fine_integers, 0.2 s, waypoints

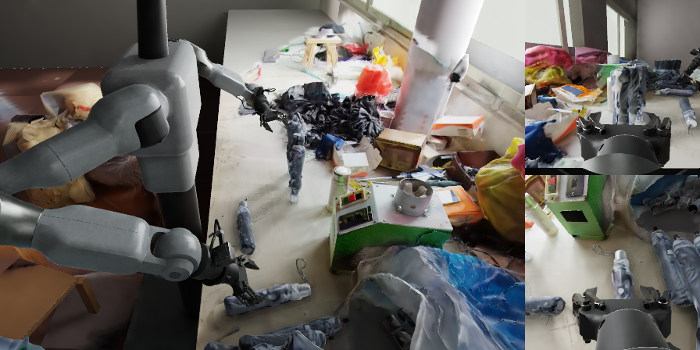R 258 -342 98, 57 31 -76, 17 -95 -26, 86. L 378 384 167, 41 -90 -16, -91 -41 0, 83. Camera 227 -899 864, 5 81 -59, 100 -5 1
25761,-34171,9807,-26905,-1123,-8962,8596,37799,38383,16723,16524,-10681,14125,8340

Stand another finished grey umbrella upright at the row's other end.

25968,-34226,10016,-26870,-1025,-9107,8448,37426,39016,17147,16531,-10727,14098,8366
